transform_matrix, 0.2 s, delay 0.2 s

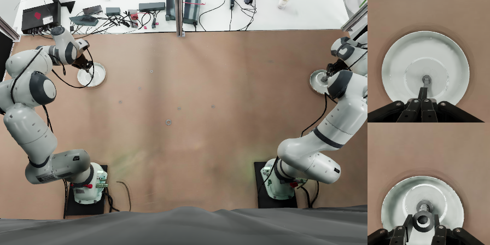R 581 -933 90, -1 0 -100, 1 -100 0, 36. L 642 598 88, 0 0 -100, 1 -100 0, 0. Camera -143 -3 1309, 33 0 -95, -2 -100 -1
right matrix: 1.000 0.005 -0.011 0.581 0.005 -1.000 -0.004 -0.933 -0.011 0.004 -1.000 0.090; gripper: 0.036
left matrix: 1.000 0.013 -0.003 0.642 0.013 -1.000 0.001 0.598 -0.003 -0.001 -1.000 0.088; gripper: 0.000

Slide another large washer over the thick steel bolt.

right matrix: 1.000 0.006 -0.008 0.581 0.005 -1.000 -0.007 -0.932 -0.008 0.007 -1.000 0.083; gripper: 0.000
